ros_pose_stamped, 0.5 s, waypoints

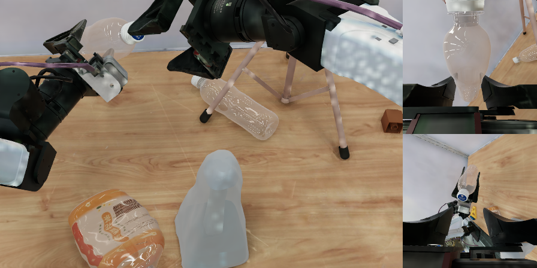R 389 24 311, 58 70 -42, 9 -56 -82, 78. L 494 130 240, 77 -58 24, -18 -57 -80, 58. Camera -121 1 707, 65 -5 -76, -7 -100 0
right_pose: {position: {x: 0.3889, y: 0.0245, z: 0.3107}, orientation: {x: -0.836, y: 0.103, z: -0.288, w: 0.456}}
right_gripper: {position: 0.0784}
left_pose: {position: {x: 0.4941, y: 0.1302, z: 0.2398}, orientation: {x: -0.424, y: 0.445, z: -0.778, w: 0.128}}
left_gripper: {position: 0.0576}

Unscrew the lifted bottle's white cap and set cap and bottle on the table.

right_pose: {position: {x: 0.3880, y: 0.0254, z: 0.3012}, orientation: {x: -0.844, y: 0.113, z: -0.279, w: 0.443}}
right_gripper: {position: 0.0788}
left_pose: {position: {x: 0.4904, y: 0.1341, z: 0.2264}, orientation: {x: -0.389, y: 0.487, z: -0.765, w: 0.165}}
left_gripper: {position: 0.0167}
